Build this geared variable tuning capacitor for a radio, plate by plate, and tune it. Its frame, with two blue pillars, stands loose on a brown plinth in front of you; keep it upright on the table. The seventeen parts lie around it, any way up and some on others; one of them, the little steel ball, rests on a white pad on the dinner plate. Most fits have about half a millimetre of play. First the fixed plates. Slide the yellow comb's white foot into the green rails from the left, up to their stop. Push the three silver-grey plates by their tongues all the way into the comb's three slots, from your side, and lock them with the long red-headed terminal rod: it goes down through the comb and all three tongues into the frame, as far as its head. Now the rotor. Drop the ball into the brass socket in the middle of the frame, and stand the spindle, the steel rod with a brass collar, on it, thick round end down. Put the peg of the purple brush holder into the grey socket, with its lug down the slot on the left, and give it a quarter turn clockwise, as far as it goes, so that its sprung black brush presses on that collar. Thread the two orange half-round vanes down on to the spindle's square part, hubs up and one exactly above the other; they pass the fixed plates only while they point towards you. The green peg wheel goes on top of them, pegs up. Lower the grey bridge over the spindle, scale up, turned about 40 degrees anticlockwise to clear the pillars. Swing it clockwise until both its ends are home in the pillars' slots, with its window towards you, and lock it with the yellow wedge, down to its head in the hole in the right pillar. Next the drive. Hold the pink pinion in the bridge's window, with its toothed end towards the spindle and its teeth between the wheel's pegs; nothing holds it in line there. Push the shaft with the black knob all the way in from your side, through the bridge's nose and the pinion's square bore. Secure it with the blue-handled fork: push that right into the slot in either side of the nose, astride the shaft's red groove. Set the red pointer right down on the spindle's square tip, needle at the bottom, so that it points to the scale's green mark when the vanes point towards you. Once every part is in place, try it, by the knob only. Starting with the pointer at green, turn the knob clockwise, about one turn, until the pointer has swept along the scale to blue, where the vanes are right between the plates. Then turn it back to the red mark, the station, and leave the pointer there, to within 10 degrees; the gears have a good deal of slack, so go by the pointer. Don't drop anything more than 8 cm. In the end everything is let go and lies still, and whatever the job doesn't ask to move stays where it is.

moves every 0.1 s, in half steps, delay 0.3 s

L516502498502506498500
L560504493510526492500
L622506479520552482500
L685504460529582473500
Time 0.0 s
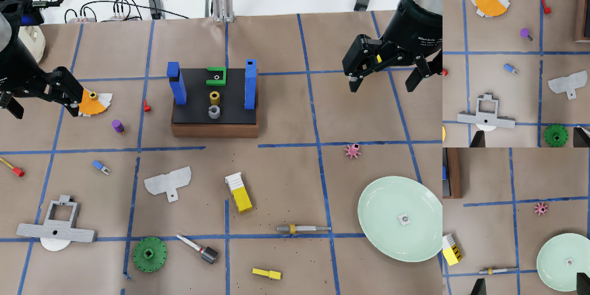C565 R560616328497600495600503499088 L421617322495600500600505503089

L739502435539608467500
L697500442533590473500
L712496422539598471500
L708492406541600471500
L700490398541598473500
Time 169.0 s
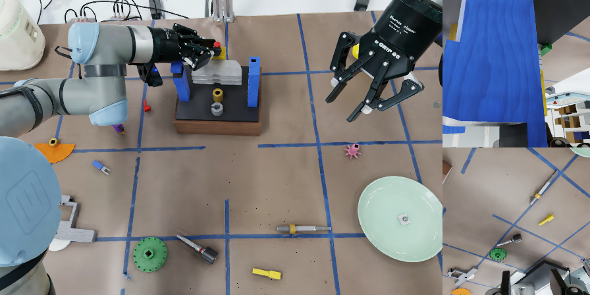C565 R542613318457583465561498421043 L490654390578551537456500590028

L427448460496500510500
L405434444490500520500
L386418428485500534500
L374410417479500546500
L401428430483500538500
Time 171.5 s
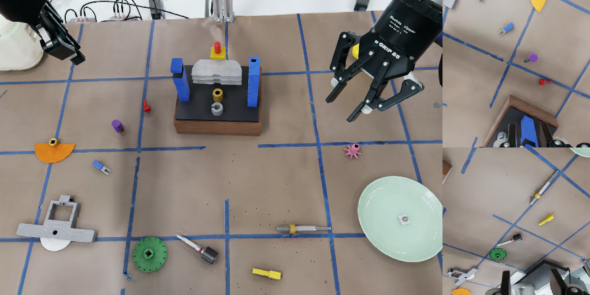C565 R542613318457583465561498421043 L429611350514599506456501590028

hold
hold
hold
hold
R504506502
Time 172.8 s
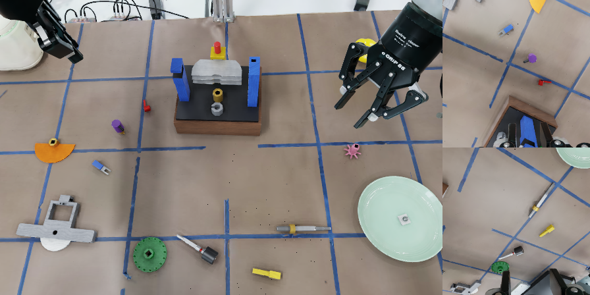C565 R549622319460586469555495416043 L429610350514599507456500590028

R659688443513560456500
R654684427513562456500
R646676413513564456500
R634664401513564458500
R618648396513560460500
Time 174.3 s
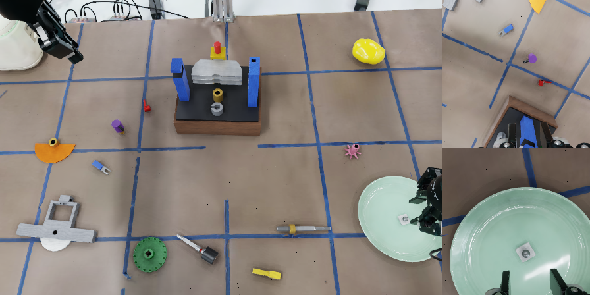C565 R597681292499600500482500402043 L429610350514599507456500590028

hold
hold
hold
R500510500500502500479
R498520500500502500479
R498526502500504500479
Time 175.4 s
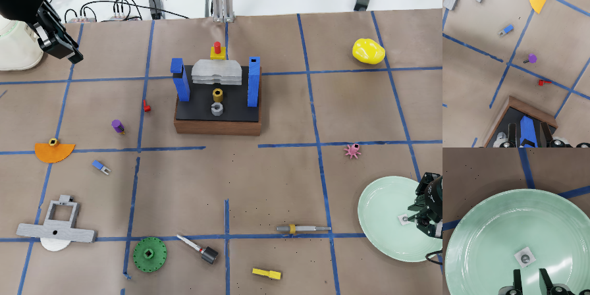C565 R597684292500600500479500402022 L429610350514599506456500590028

R500522502500502500500
R500518502
R500516500
R500514500
R500514500
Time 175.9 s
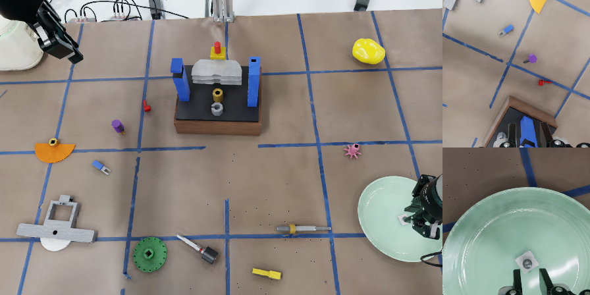C565 R597688292500600500478500402022 L429610350514599506456500590028

R500514500
R500512500
R500512500
R500510500
R500510500
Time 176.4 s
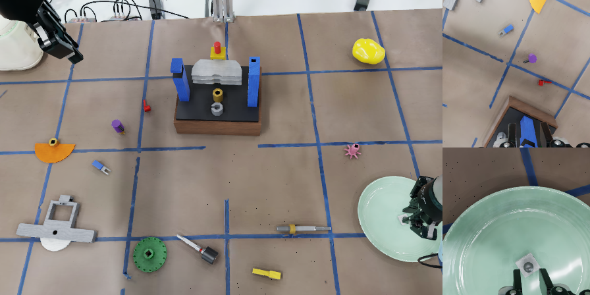C565 R597690292500600500478500403022 L429610350514599506456500590028

R500508500
R500508500
R500508500
R500508500
R500508500
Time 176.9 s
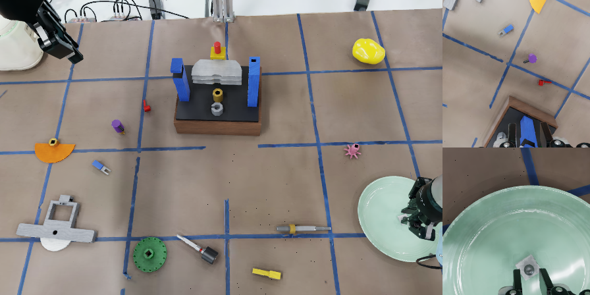C565 R597692292500600500478500403022 L429610350514599506456500590028

R500508500
R500508500
R500508500
R500506500
R500504500
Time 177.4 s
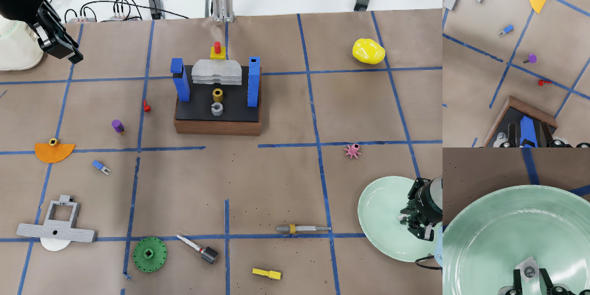C565 R597693292500600500478500403022 L429610350514599506456500590028

hold
hold
hold
hold
R500500500500500502478
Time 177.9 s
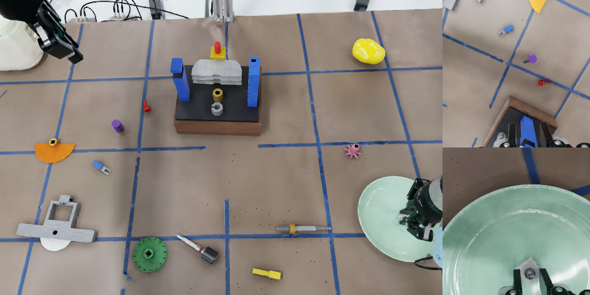C565 R597694292500600500478500403022 L429610350514599506456500590028

R500500500500500502478
R500500500500500502478
hold
R500500500500500500487
R500498502502500500490
R500498502502500498490
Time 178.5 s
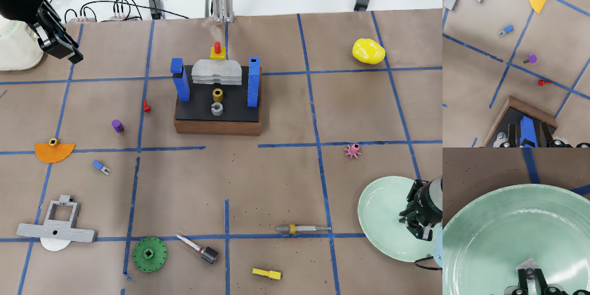C565 R597694292500600499478499403011 L429610350514599506456500590028

R500498502502500498490
R500490500
R500480500
R494454502
R488428504500496500490
R460410517500484498490
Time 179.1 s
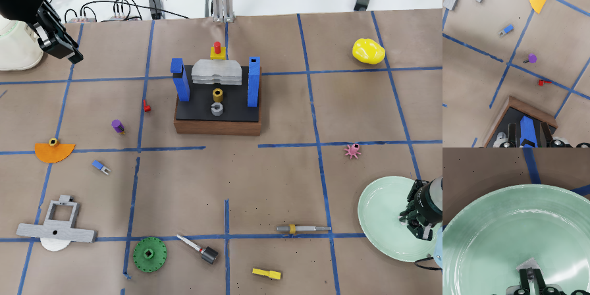C565 R597694292500600500478500403010 L429610350514599506456500590028

R435400529502472498490
R405396540502458496490
R383396550504448494490
R369396555504442494490
R359398559504438494490
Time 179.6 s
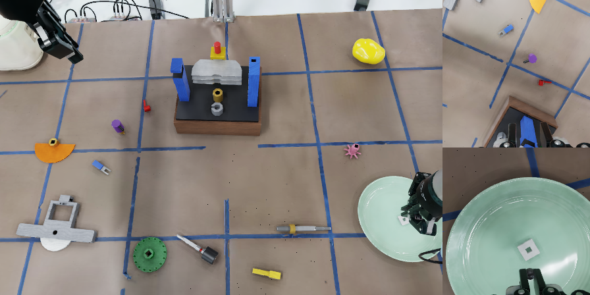C565 R593683294500600501483501401010 L429610350514599506456500590028

R391422544504452496490
R389422544504452494490
R387422546504450494490
R375416551504446494490
R365408557504442494490
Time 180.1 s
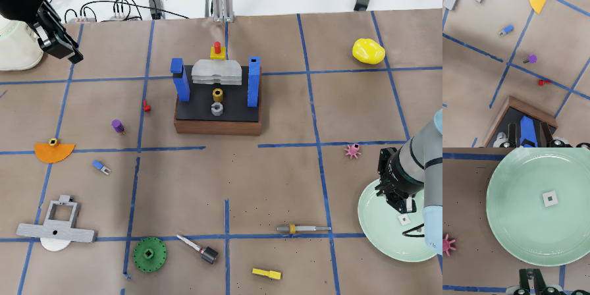C565 R575669302503600503511503401010 L429610350514599506456500590028

R359404559504440494490
R355402559506438494490
R389426544504452494490
R389426544504452494490
R387424546504450494490
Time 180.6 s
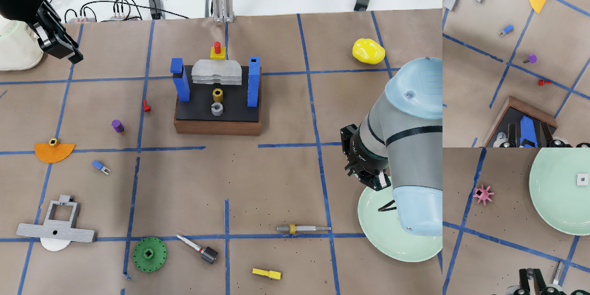C565 R557656310505600506538504408010 L429610350514599506456500590028

R375416553504446494490
R365408557504442494490
R361406557504440494490
R361406557504440494490
R385422546504450494490
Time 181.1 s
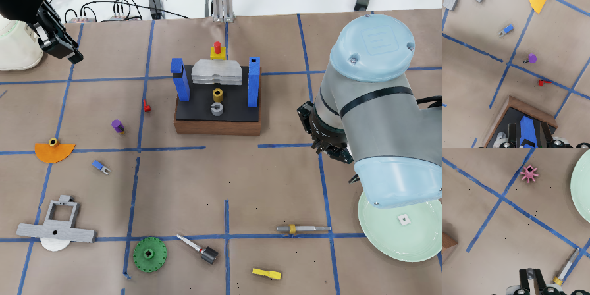C565 R539644318505599510562505422010 L429610350514599506456500590028

R407438538504460496490
R438460523502474496490
R462478515502484498490
R480488506500492498490
R490496504
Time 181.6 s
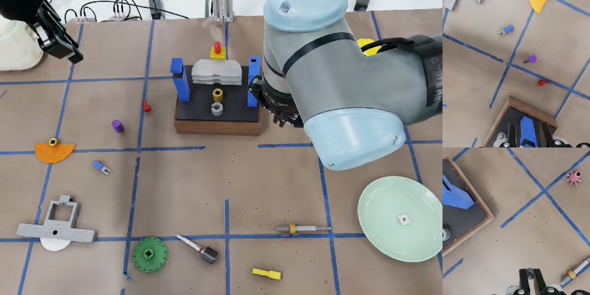C565 R520631325505599514581504442010 L429610350514599506456500590028

R496498502
hold
hold
hold
R492508512500496500490
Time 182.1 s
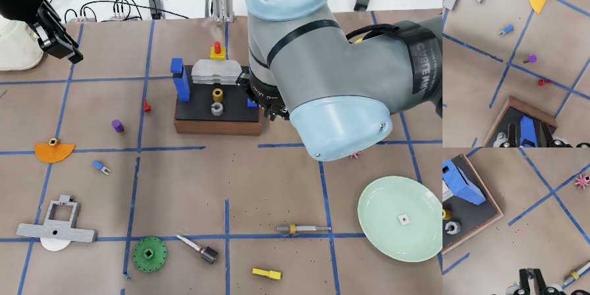C565 R517629327505599514584504446010 L429610350514599506456500590028

R473528547502484500490
R444560593502468498490
R413598640504452496490
R388640674504438494490
R405620642504448496490
R397644648506444494490
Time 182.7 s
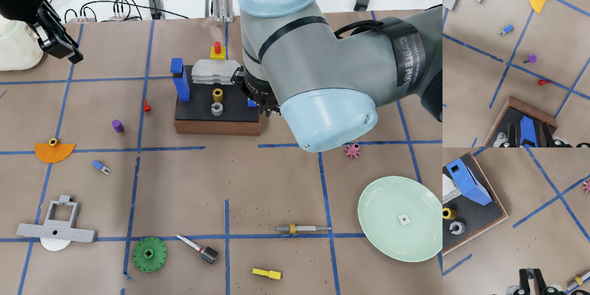C565 R514632332505599515587503451010 L429610350514599506456500590028

R395656640506444494490
R397662630506444494490
R414640606504454496490
R441600571504468496490
R465562541502480498490
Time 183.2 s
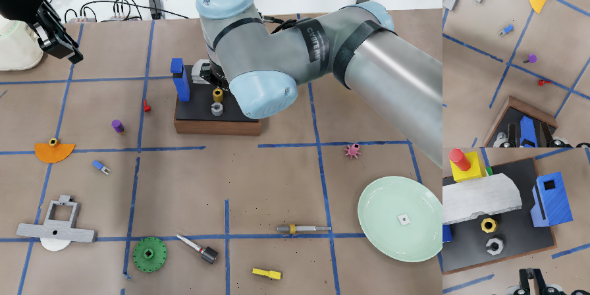C565 R498652355503598518598501479010 L429610350514599506456500590028

R480534520502490500490
R490516510
R496508504
R498502502
hold
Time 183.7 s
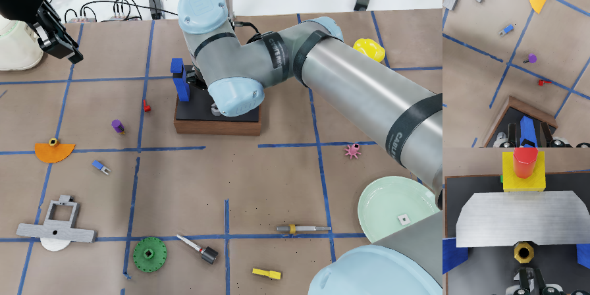C565 R490666365501598520600500495010 L429610350514599506456500590028

hold
hold
hold
R502500502
R502500504
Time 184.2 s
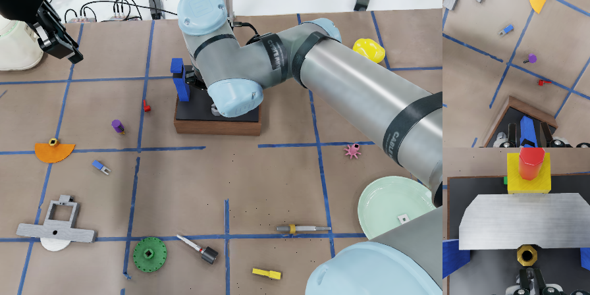C565 R489667366501598521600500496010 L429610350514599506456500590028

R502500506
R502500508
R500500510
R500500508
R500500508
R500502508
R500502508
R500502510
R502500510
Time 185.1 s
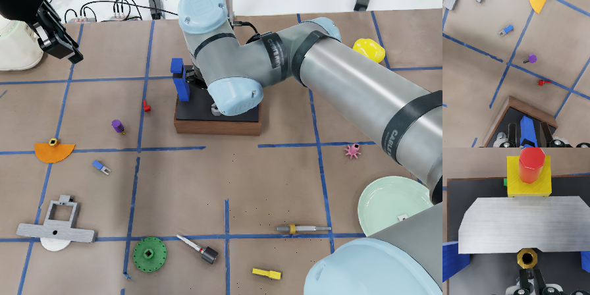C565 R489667367501598520600500496010 L429610350514599506456500590028

R502500510
R502500510
R500500508
R500502506
R500504506
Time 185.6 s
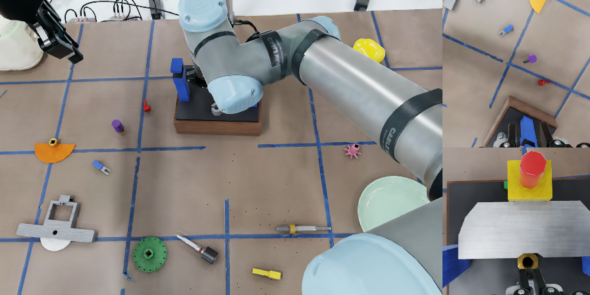C565 R489667368501598520600500496010 L429610350514599506456500590028

R500506506
R500506506
R500506506
R500506506
R500506504
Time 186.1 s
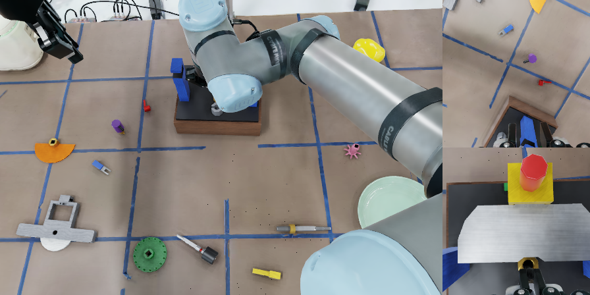C565 R489668369501598520600500496010 L429610350514599506456500590028

R502506504
R502506504
R502508502
R502510502
R500510500
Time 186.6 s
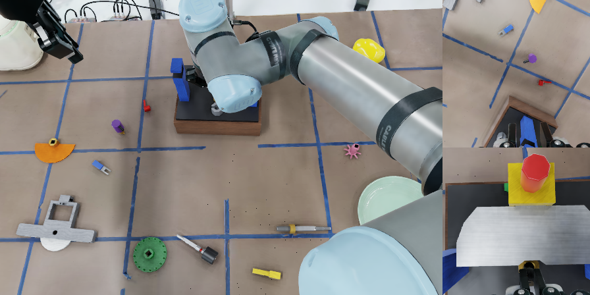C565 R489669369501598520600500496010 L429610350514599506456500590028

R500510500
R500508500
R500508500
R500508500
R500508502
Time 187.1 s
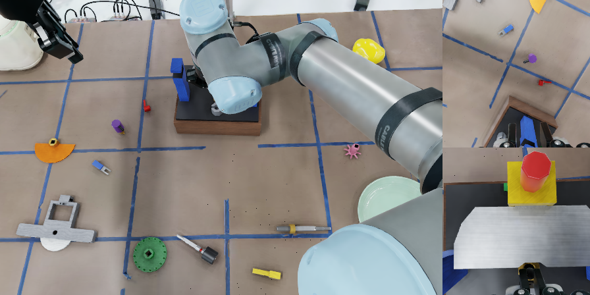C565 R489670369501598520600500496010 L429610350514599506456500590028

R500508502
R500506502
R500506500
R502504500
hold
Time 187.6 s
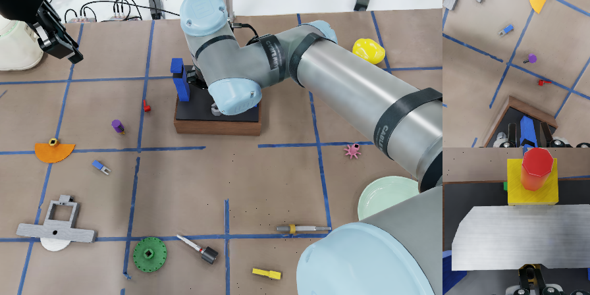C565 R489671369501598520600500496010 L429610350514599506456500590028

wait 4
R500500500500500500514
R500500500500500500508
R500500500500500500508
R500500500500500500508
R500492498500500500506
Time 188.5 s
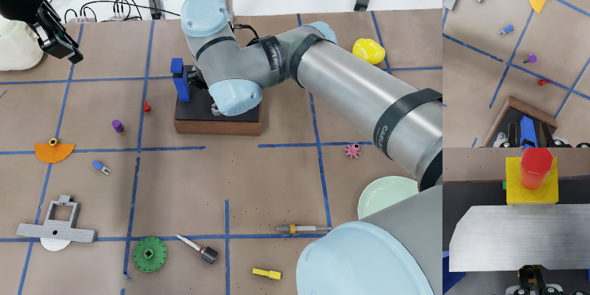C565 R489672369501598520600500496010 L429610350514599506456500590028

R500486498
R500462492
R502438486500498502500
R515414464500486502500
R531400443502476504500
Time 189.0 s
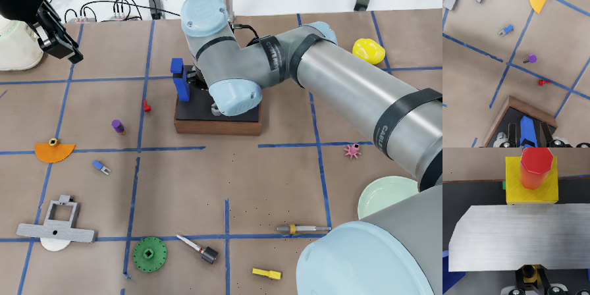C565 R489672369501598520600500496018 L429610350514599506456500590028

R554394417502462504500
R572394398502452506500
R568410407502454506500
R558428421502460504500
R539452445502472504500
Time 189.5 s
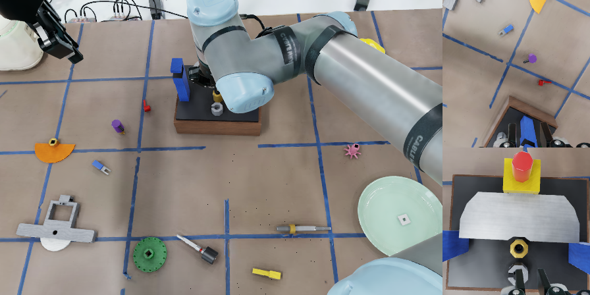C565 R493660363498598520600501505018 L429610350514599506456500590028

R523470468502484502500
R512482482502492502500
R506490492
R502492496
R502494498
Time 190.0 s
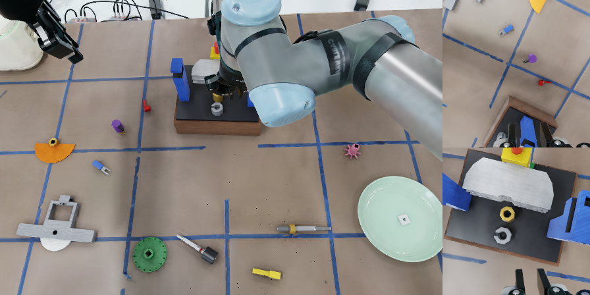C565 R501650352492598520597503523018 L429610350514599506456500590028

R500496498
hold
hold
hold
hold
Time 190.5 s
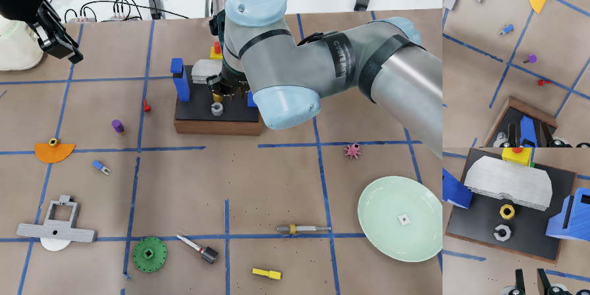C565 R501649351491597521597503524018 L429610350514599506456500590028

R502502500498498498500
R508504498498496498500
R520510492498490498500
R534516485496486498500
R548522477496478496500
R559526469494472496500
R571532462494466496500
R581538454492462496500
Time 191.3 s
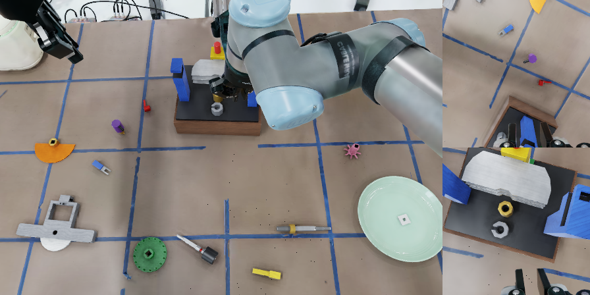C565 R503650351492598519596503527018 L429610350514599506456500590028

R589542444492456498500
R595546436492452498500
R599550428492448500500
R600552420492444502500
R600556412492442504500
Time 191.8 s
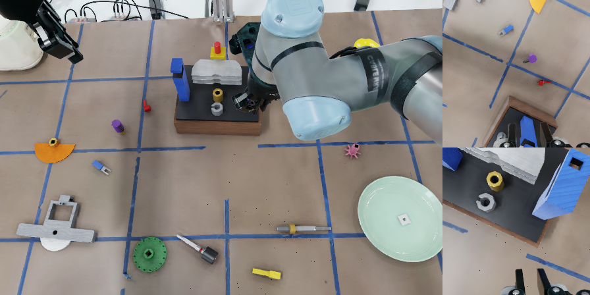C565 R514655345490599514590502544018 L429610350514599506456500590028

R598558404492440506500
R594558398494438508500
R588558392496438510500
R582558388498438512500
R574558386498438512500
